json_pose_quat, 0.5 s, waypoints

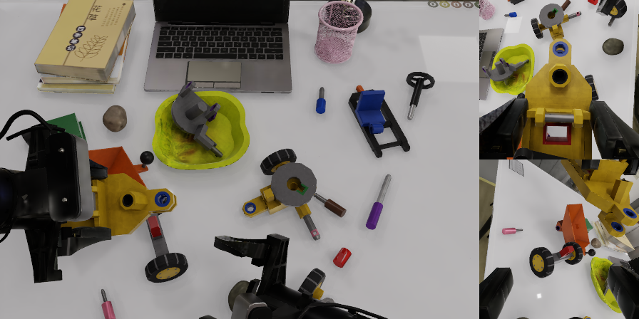R 213 -14 151, 50 79 -35, 76 -20 61, 87. L 280 124 235, 38 -51 -77, -92 -9 -39, 54. Camera 6 -37 726, 56 -1 -83, -1 -100 0
{"right": {"position": [0.213, -0.014, 0.151], "rotation": [0.083, -0.535, -0.625, -0.562], "gripper": 0.087}, "left": {"position": [0.280, 0.124, 0.235], "rotation": [0.046, 0.659, -0.672, 0.335], "gripper": 0.054}}

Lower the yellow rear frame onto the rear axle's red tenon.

{"right": {"rotation": [0.083, -0.534, -0.626, -0.562]}, "left": {"position": [0.338, 0.073, 0.282], "rotation": [0.111, 0.763, -0.552, 0.319], "gripper": 0.013}}
